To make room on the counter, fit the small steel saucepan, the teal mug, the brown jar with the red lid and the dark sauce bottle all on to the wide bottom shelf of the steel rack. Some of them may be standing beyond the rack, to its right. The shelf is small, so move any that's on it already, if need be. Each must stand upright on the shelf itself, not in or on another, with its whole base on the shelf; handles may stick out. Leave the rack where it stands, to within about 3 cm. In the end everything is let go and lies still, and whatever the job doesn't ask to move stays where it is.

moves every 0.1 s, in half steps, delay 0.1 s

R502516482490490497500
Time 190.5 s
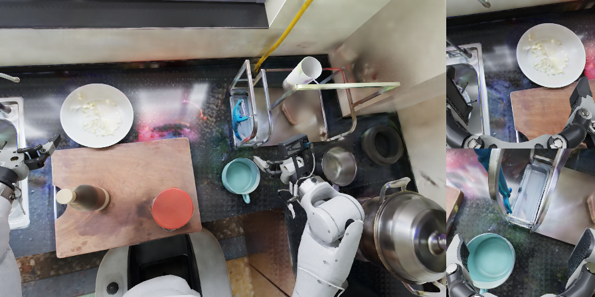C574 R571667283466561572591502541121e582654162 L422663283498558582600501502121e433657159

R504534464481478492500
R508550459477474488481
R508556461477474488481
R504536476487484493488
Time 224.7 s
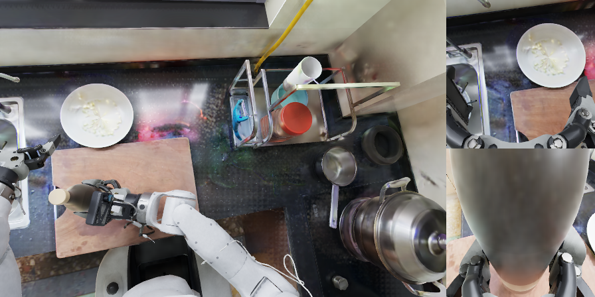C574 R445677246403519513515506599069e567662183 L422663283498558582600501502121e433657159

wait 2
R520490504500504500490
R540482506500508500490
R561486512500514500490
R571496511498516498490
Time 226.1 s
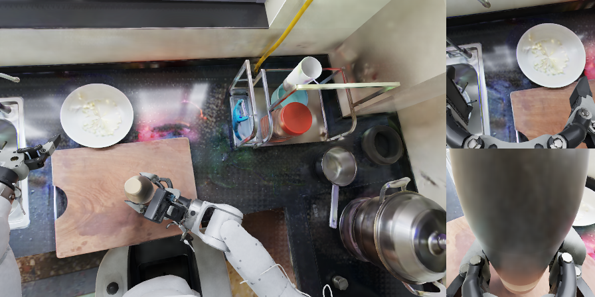C574 R479671253410517539541506591069e587654166 L422663283498558582600501502121e433657159

R577506512500516498490
R575506510498518498490e524470460
R575506510498518498490e520468460
R575504510500516498490
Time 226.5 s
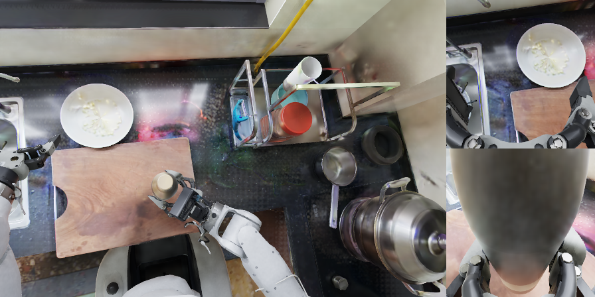C574 R496671256416517551553507585069e594647159 L422663283498558582600501502121e433657159

R577504512500516498490
R577506510498518498490
R577506510498518496490
R575506510500518496490
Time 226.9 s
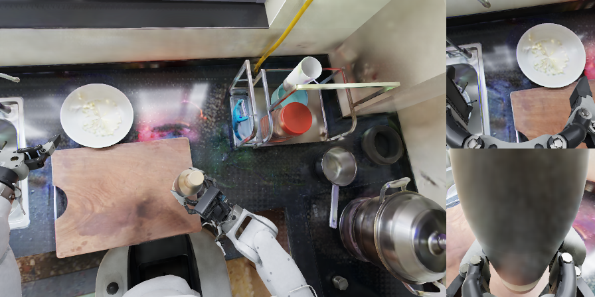C574 R511671259423518561563507578069e597641152 L422663283498558582600501502121e433657159

R577506510500520498490
R576508508500518498490
R576508508500518498490
R577510510498520498490
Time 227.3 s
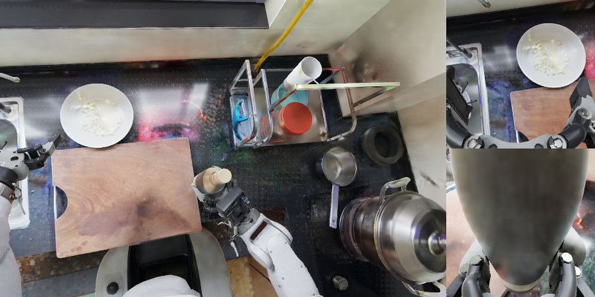C574 R525671262431516571572506569069e599636147 L422663283498558582600501502121e433657159

R577512510498520498490
R579512510498520496490
R579512510498520496490
R579512510498520498490
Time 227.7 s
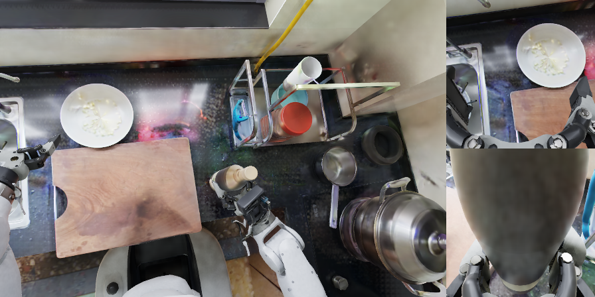C574 R540672264442517579581506558069e598632142 L422663283498558582600501502121e433657159

R577512510498518498490e486492482
R579512512498518496490e486496484
R579512512500520498490
R579512512500520498490
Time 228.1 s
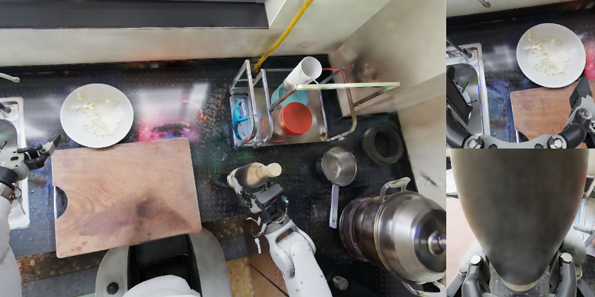C574 R553672267451517586587506549069e596631140 L422663283498558582600501502121e433657159

R579512512498520498490
R579510514498520496490
R579510516498520496490
R579512516500518498490
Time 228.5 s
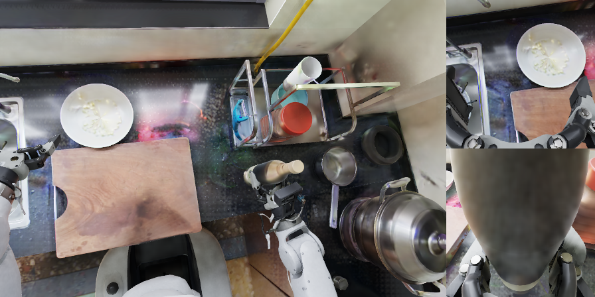C574 R570674270465517592594506534069e594631139 L422663283498558582600501502121e433657159

R579512518500518498490
R578512520498520496490
R578510522498520496490
R578510520500518498490
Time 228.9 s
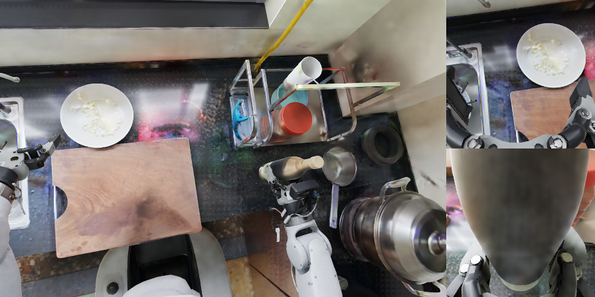C574 R583675273476518595597506523069e593633139 L422663283498558582600501502121e433657159

R578512522500518498490
R578512524498520496490
R575510528498518496490
R573510532500518498490
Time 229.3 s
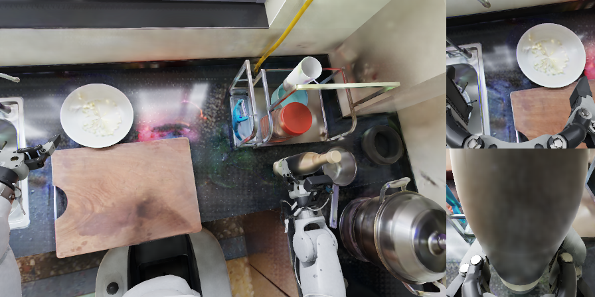C574 R597677278488518598599506511069e593636143 L422663283498558582600501502121e433657159

R573510536500518496490e494532534
R572510540498516496490e496532538
R570508545500516498490
R567508549500516498490
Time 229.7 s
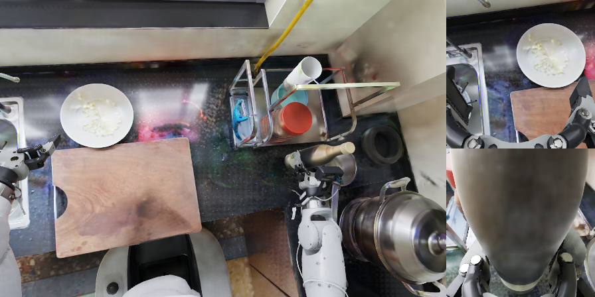C574 R612680286501518598600506497069e592643150 L422663283498558582600501502121e433657159

R556506556500512496490
R552506562500510496490
R543506567498508498490
R541506569498506498490
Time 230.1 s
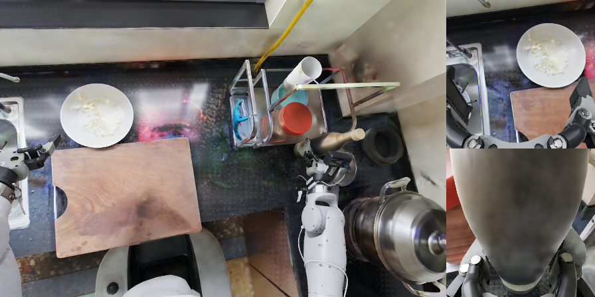C574 R621682297509518598599506490069e594648161 L422663283498558582600501502121e433657159

R535502572500504496490
R533502574500504496490
R528500575
R528500577498504498490
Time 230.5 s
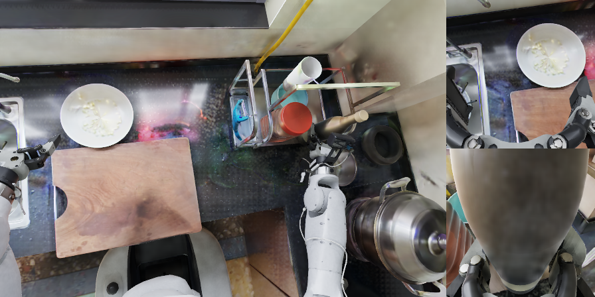C574 R626684310512518598599506487069e596651175 L422663283498558582600501502121e433657159

R526498577
R522498577
R520496577
R520496578
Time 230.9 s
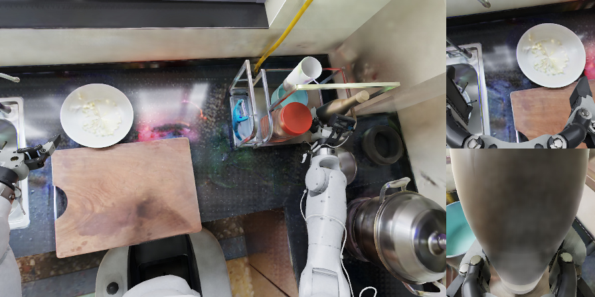C574 R629685325513519597599506486069e597652189 L422663283498558582600501502121e433657159

R516492574502502496490
R515490564
R511492551
R512492541
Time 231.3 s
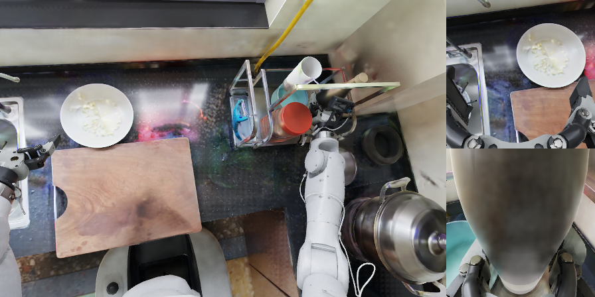C574 R630685336513518597599506486069e596651201 L422663283498558582600501502121e433657159

R511494533
R509494527
R508496523
R508494519
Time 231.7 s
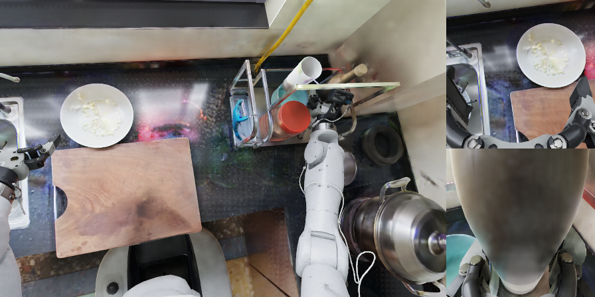C574 R630685343513518598599506485069e595649209 L422663283498558582600501502121e433657159

R510496515
R511498513
R509500509
R509500507
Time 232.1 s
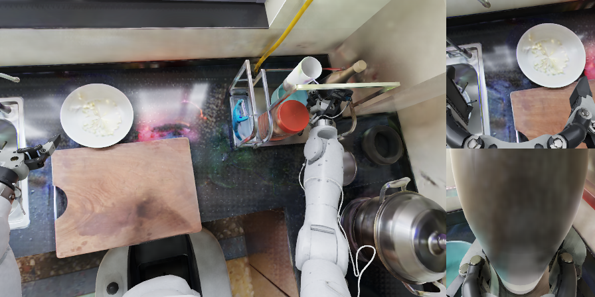C574 R630686345513518598599506485069e595648212 L422663283498558582600501502121e433657159

R509504507
R508504505
R508504501
R506502499
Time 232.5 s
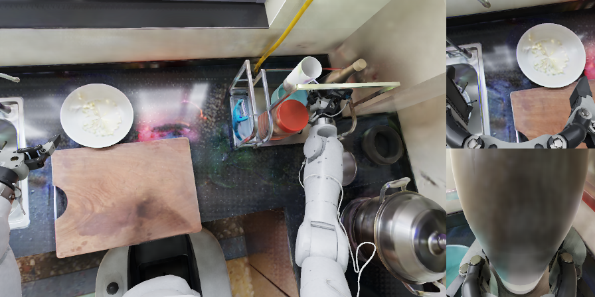C574 R631686346514517598599506485069e594648214 L422663283498558582600501502121e433657159

R506502499
R506504499
R506504499
R506502499
R506502497
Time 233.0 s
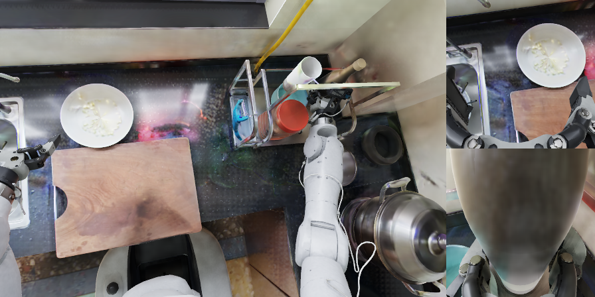C574 R631686347514517598599505485069e594648215 L422663283498558582600501502121e433657159

R504502498
R502502498
hold
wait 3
R502502498498500500517
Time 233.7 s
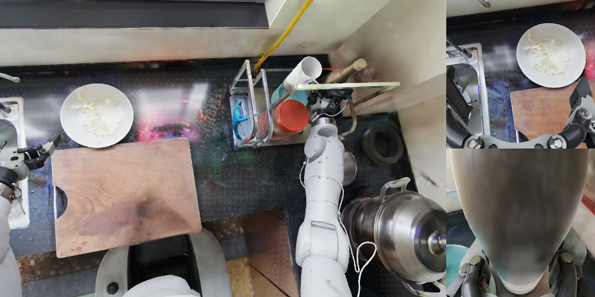C574 R631686346514517598599504485069e594647215 L422663283498558582600501502121e433657159

R502502498498500500517
R500502500500500500515
R496508498
R496508500
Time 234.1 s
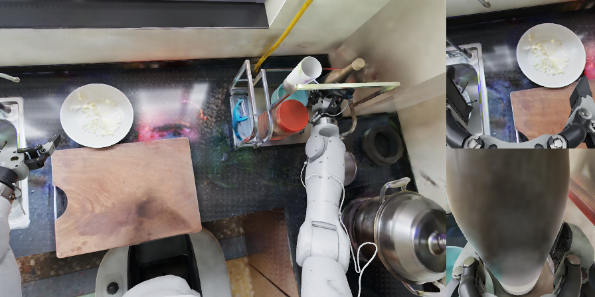C574 R632685346514517598599504485084e595647215 L422663283498558582600501502121e433657159

R496504500
R496504500
R494498483
R494496465
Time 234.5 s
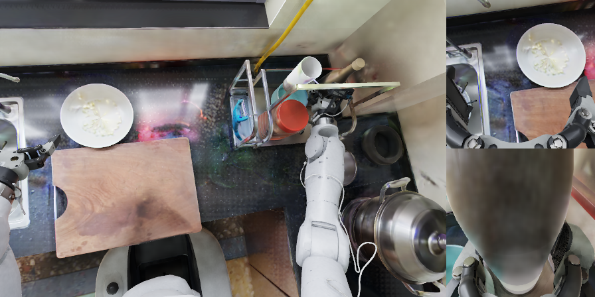C574 R631685346513517598599504486084e595648212 L422663283498558582600501502121e433657159

R495494447
R494494441
R494496443
R495496447
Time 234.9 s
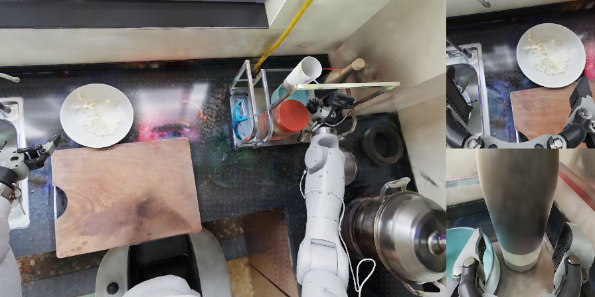C574 R630684337513517598599504486084e596651202 L422663283498558582600501502121e433657159

R494494439498500498492
R493492431496498498492
R494490425492496499488
R496486423490496499492
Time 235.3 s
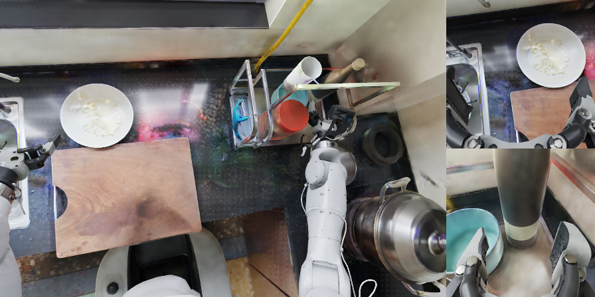C574 R627682323512520597599503487075e598651186 L422663283498558582600501502121e433657159

R498482425484498498488
R500482426480498498492
R500476428478496498489
R504476426476496498492
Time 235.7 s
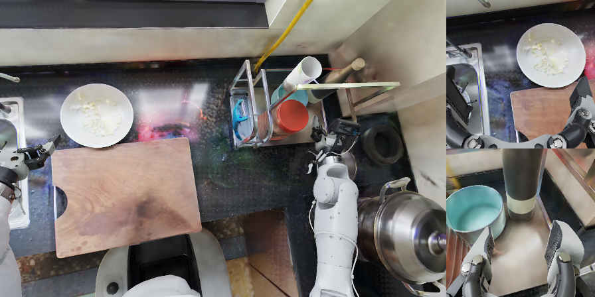C574 R626680310510531594599501489063e601648173 L422663283498558582600501502121e433657159

R506476426474496495488
R508480426472498495492
R510488427470500495490e509470453
R510494427468500495494e506472458
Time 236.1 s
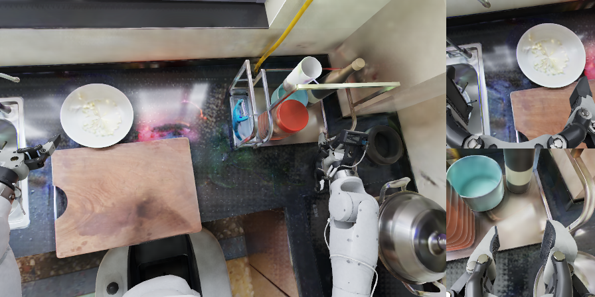C574 R627677295509549587600497491050e605641162 L422663283498558582600501502121e433657159

R513508431470502495500
R514514441474504495500
R510514459482504496500
R509516475488502497500
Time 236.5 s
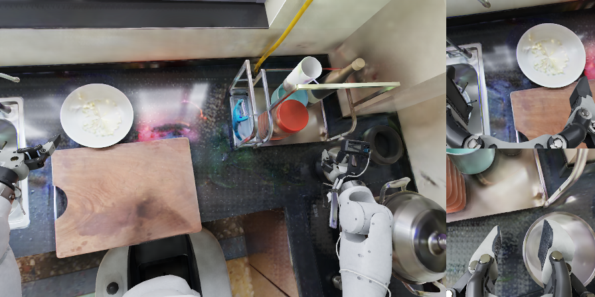C574 R629680282512565575599493491046e606637156 L422663283498558582600501502121e433657159

R510522481490502499500
R512524483490502499500
R507522487492502499500
R505518488494502499500
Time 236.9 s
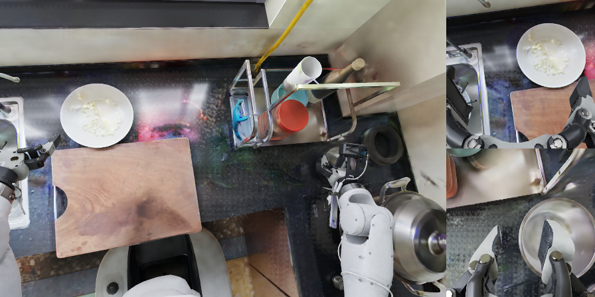C574 R631683279513570570599491490046e606635155 L422663283498558582600501502121e433657159

R505512492
R504512496
R504514498498500500500
R504514500
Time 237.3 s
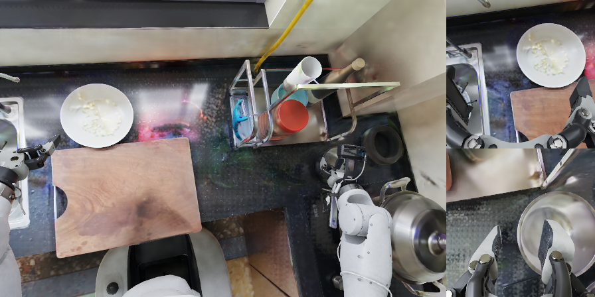C574 R631686277514572568599491490046e606635155 L422663283498558582600501502121e433657159

R504510502
R502510502
R502506502
hold
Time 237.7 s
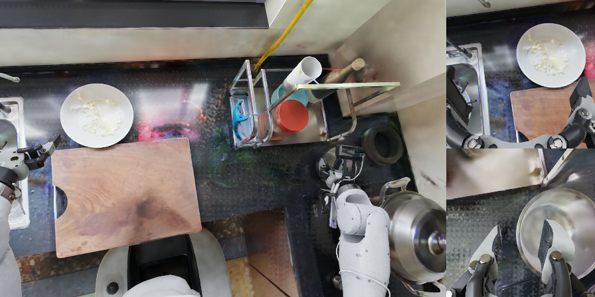C574 R632689277514572568599491490046e606635155 L422663283498558582600501502121e433657159

hold
hold
R504514504
R505530507498500498500
R505544507
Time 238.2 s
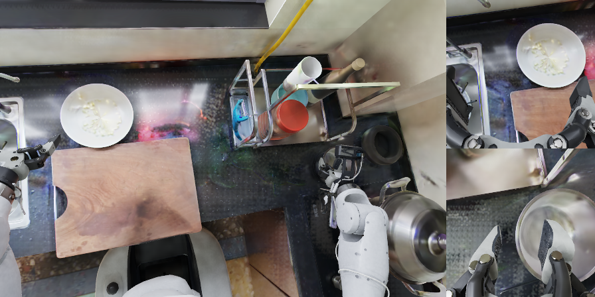C574 R632692278514572568599490490046e607636156 L422663283498558582600501502121e433657159

R507546509
R507542507
R506536505
R502518504500500500460
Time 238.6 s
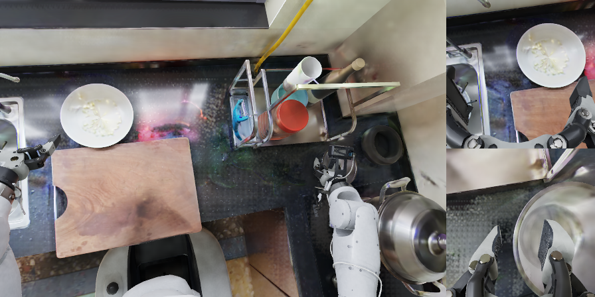C574 R634700279514572568599490490046e607638159 L422663283498558582600501502121e433657159

R500506500500500500460
R500500502502500500467
R500500500500500500487
R500500500500500500492
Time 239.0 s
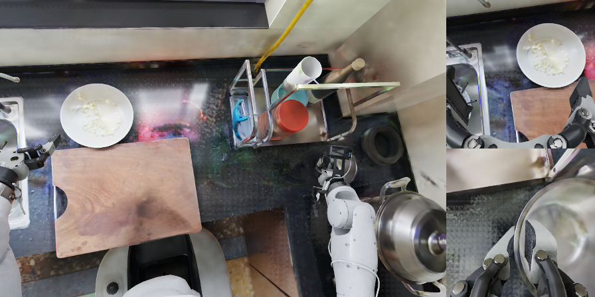C574 R634700279514572568599490490009e606638159 L422663283498558582600501502121e433657159

R500500500500500500492
R500500500500500500492
R500490500
R500478500
R502460500
R504448504
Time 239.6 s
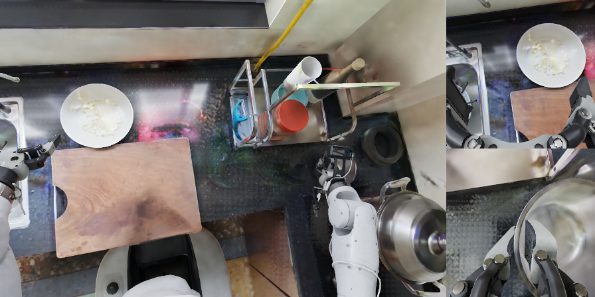C574 R633699278514573567599490490009e607638159 L422663283498558582600501502121e433657159

R504462504
R504482504
R502494502
R502496502
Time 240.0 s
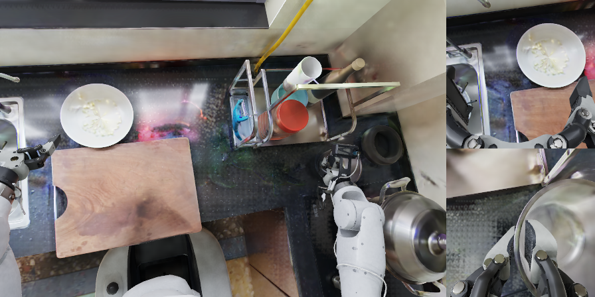C574 R633694279514573567599490490009e607636158 L422663283498558582600501502121e433657159

R502494502
R502494502
R502496502
R502496502
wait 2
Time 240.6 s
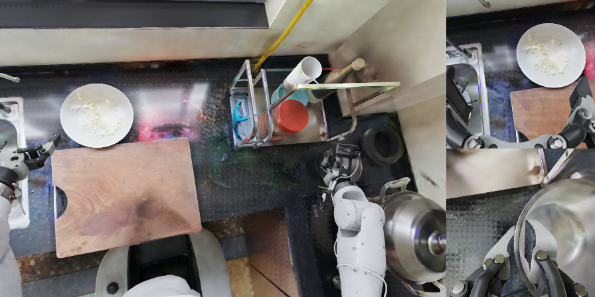C574 R634693279514572568599490490009e607636158 L422663283498558582600501502121e433657159

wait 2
R490482497500498500493
R483464494500496500493
R461458492500490500493
R445462490500488502493
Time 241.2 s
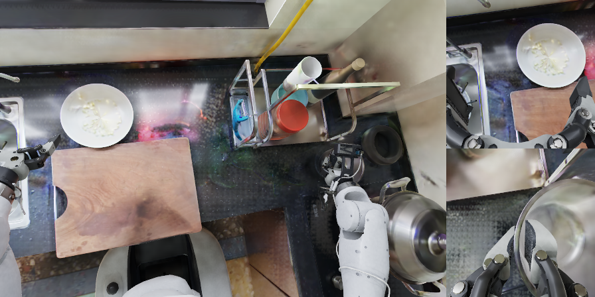C574 R631688279513572568599490492009e607635157 L422663283498558582600501502121e433657159

R432476497500480502493
R429486505500476500493
R432504519500470500493
R434516533500466502493
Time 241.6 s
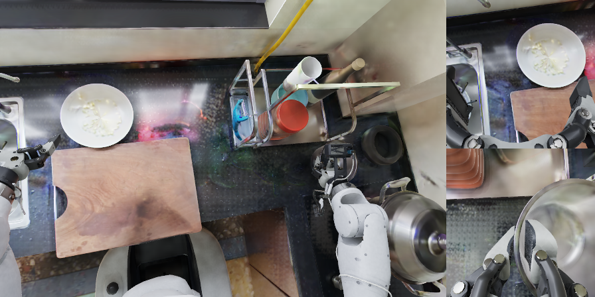C574 R618684279503572569599490506008e608633155 L422663283498558582600501502121e433657159

R457524550500470502493
R474524560500472502493
R495522568500480500493
R509518571500486498493
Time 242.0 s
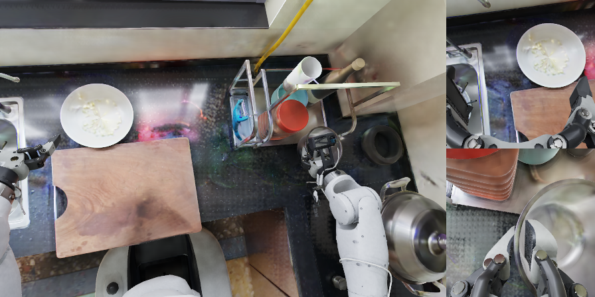C574 R610688288487572568596492527008e614633165 L422663283498558582600501502121e433657159

R513514572500492498493
R513512566
R509508547e499512548
R508508537e496512538
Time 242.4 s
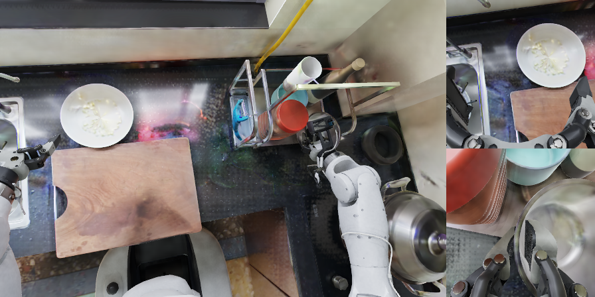C574 R612691301485572568595491531008e617633178 L422663283498558582600501502121e433657159

R507510533
R505510529
R503506524
R504506521
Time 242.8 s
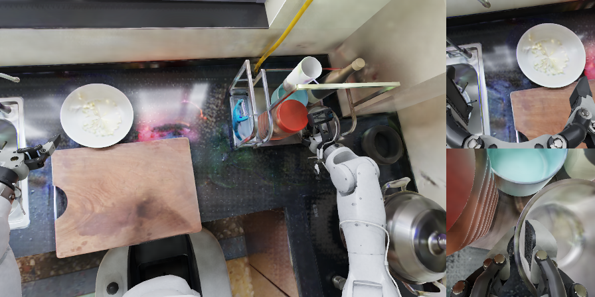C574 R613693307485572568595491531008e617635184 L422663283498558582600501502121e433657159

R504506517
R503506512
R501506510
R501510508
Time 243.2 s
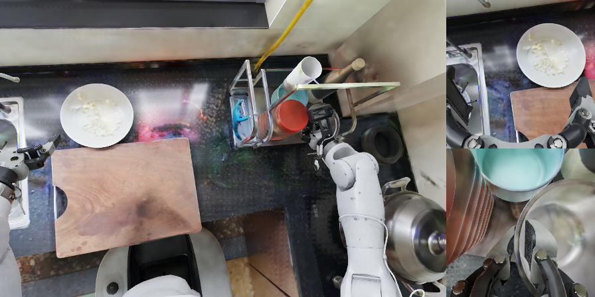C574 R614694310485572568595491531008e616635187 L422663283498558582600501502121e433657159

R501510508
R502510504
R500506502
R498504500
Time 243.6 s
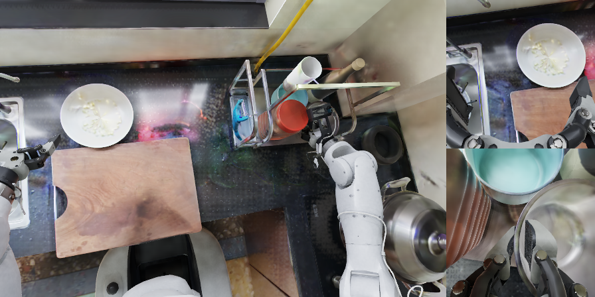C574 R614695311485572568595491531008e616636189 L422663283498558582600501502121e433657159

R498504500
R498504498
R498504498
R500504498
R500504498
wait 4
R500502498498500500519
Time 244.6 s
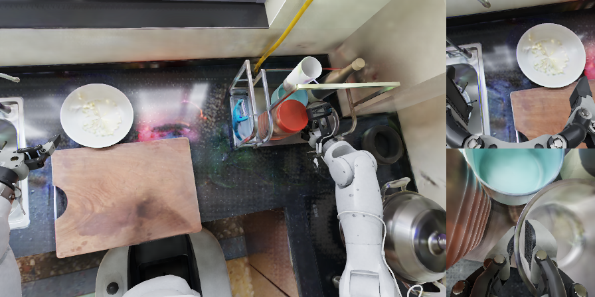C574 R614695311484572568595491531008e616636189 L422663283498558582600501502121e433657159

R500502498498500500519
R500498502500500500515
R500496504
hold
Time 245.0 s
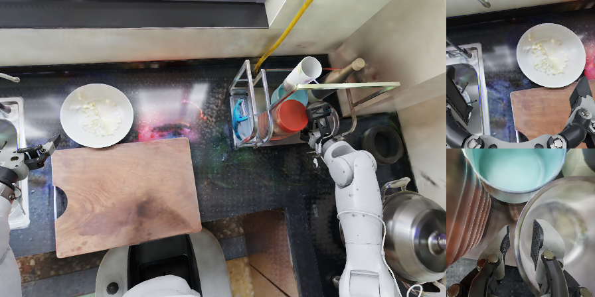C574 R614696311485573567595491531025e616636189 L422663283498558582600501502121e433657159

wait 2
R498480498
R497464494
R501456492
R505460490
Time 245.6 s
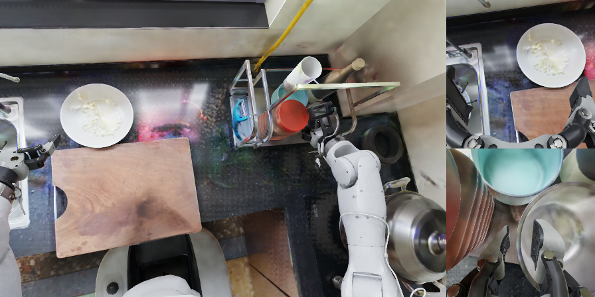C574 R614690310484572567594491532026e617634187 L422663283498558582600501502121e433657159

R512462485
R516462484
R529458473
R542452464
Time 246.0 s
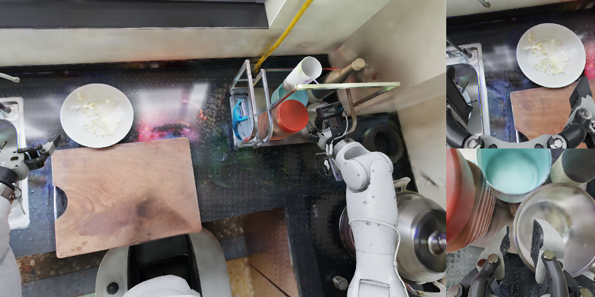C574 R616684307484572567595491532026e619632184 L422663283498558582600501502121e433657159

R539464470
R526480481
R509494491
R502498496
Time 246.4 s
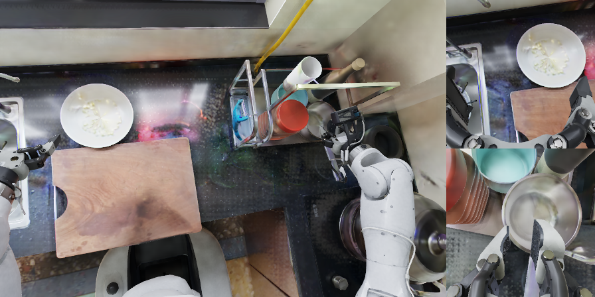C574 R622677303485572567595491531026e620630180 L422663283498558582600501502121e433657159

hold
hold
hold
hold
